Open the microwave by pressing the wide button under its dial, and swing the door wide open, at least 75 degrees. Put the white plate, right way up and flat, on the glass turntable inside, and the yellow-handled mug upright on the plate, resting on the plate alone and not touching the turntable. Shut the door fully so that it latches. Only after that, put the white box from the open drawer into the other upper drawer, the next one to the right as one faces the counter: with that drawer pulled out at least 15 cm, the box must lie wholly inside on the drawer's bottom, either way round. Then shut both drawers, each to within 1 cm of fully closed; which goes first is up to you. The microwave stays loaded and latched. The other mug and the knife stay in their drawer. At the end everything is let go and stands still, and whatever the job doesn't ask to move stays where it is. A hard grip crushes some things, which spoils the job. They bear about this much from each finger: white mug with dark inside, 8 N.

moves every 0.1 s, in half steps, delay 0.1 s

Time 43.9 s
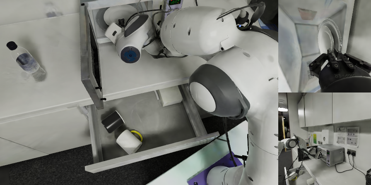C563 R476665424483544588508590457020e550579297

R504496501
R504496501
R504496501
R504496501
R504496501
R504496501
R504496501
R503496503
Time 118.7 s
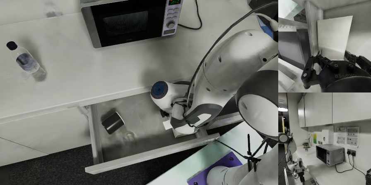C563 R549721330537593510410538477088e564561279

R549430498492502523500
R557430499492500523500
R568438499493500524500
R579446501492500523500
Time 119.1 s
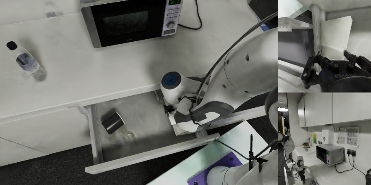C563 R551713332527596507407528476088e571556273

R589460503493502521500
R596472504495502517500
R602484504493502513500
R608496504492504511500
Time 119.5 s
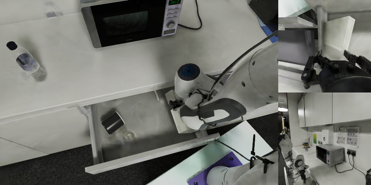C563 R554707333516598507405518475088e577554267

R613506504492504509500
R619514501490504507500
R605518495492504506500
R556516488494502506500
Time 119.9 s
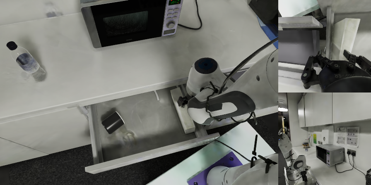C563 R568707336514599503404514477088e581553265

R501496479496498510500
R470476476496498513500
R446476473496498518500
R434476470496498521500
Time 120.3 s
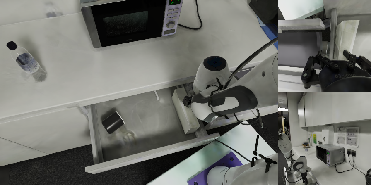C563 R567706335510599501403510477088e582553264

R440480473496496518500
R456498477497496514500
R470510482499498513500
R480520486499498510500
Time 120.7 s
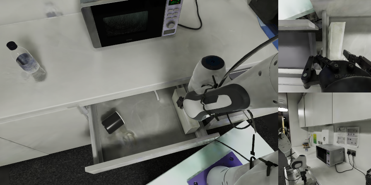C563 R559706332503600499403503477088e581552263

R489518492502498507500
R494520500503498506500
R499520504506500506500
R500522506506500506500
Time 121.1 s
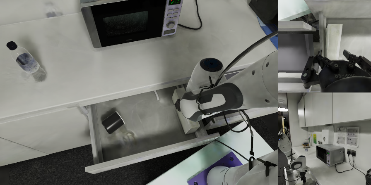C563 R557708330502600497403501476088e579553265

R501522504504500504500
R501522504504498504500
R500520506504498504500
R499514507504498504500
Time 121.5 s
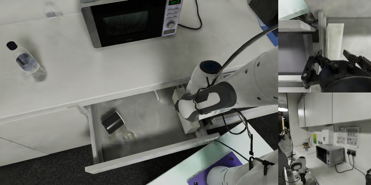C563 R558711330501600497403501477088e577554268

R499508507506498503500
R499504510506498503500
R497500511506500503500
R499498510506500503500
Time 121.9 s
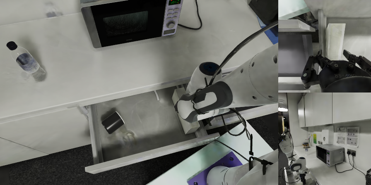C563 R558713329502600497403501476088e576554269

R499498510506500503500
R499500507
hold
hold
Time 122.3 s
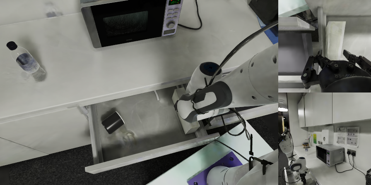C563 R557712331501600499403500476088e576554269

R504500499
R504500499
R504498499
hold
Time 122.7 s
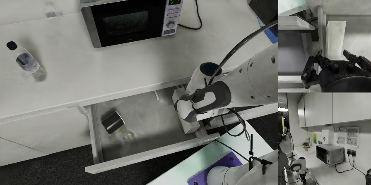C563 R558713331501600499403500476088e576555270

hold
hold
hold
R499498499501500501460
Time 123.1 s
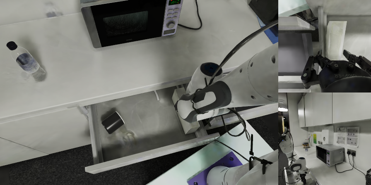C563 R558713331501600499403500476088e576555270

R499498499501500501460
R499498499500500500460
R500498500500500500460
R500498500500500500460
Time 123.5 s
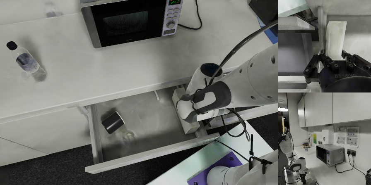C563 R558713331500600499403500476058e576555270

R500498500500500500460
R501498499500500500460
R501500499500500500460
R501500499500500500460
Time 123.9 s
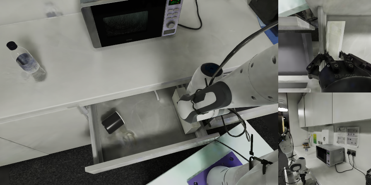C563 R558713331500600500403500476042e576554269

R501500499500500500460
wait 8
R501460490
R501422479
R505376474499514501490
